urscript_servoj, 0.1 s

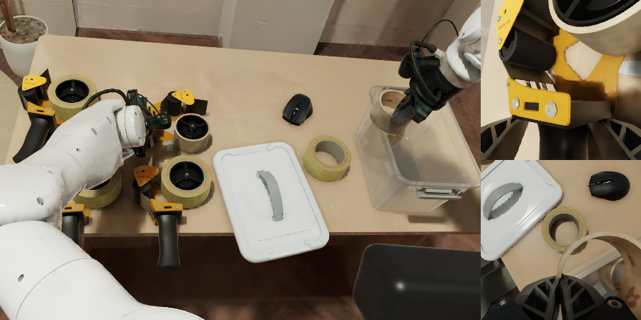R joints 33 -64 -63 -63 80 25 58, 547 -222 240, 10 22 -97, 90 -43 0, 4. L joints 24 -46 5 -59 -19 10 -15, 636 294 30, 67 -14 -73, -74 -22 -64, 53. Camera -33 203 853, 57 -14 -81, 0 -99 17
servoj([0.5829, -1.1171, -1.1077, -1.0960, 1.3900, 0.4382, 1.0141]) # right
rq_move(244) # right
servoj([0.4216, -0.7999, 0.0866, -1.0219, -0.3345, 0.1658, -0.2675]) # left
rq_move(97) # left

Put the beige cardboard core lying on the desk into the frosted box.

servoj([0.6012, -1.0790, -1.1359, -1.0735, 1.3788, 0.4400, 1.0407]) # right
rq_move(255) # right
servoj([0.4242, -0.8019, 0.0866, -1.0236, -0.3346, 0.1634, -0.2637]) # left
